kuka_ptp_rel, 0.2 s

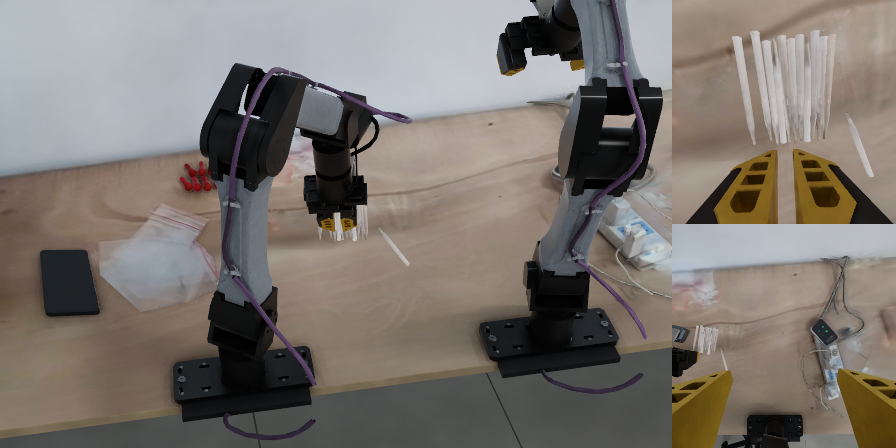R joints -12 77 99 -84 -6 -10, 273 -271 307, 47 0 -88, 0 -100 0, 93. L joints -34 99 61 -44 0 -24, 268 45 38, 12 -9 -99, -19 -98 6, 9. Camera -795 229 972, 75 -13 -65, -17 -99 0

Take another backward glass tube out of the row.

L: PTP_REL {A1 0.05, A2 0.31, A3 -0.62, A4 0.90, A5 0.00, A6 0.02}
L: GRIP(8.0)
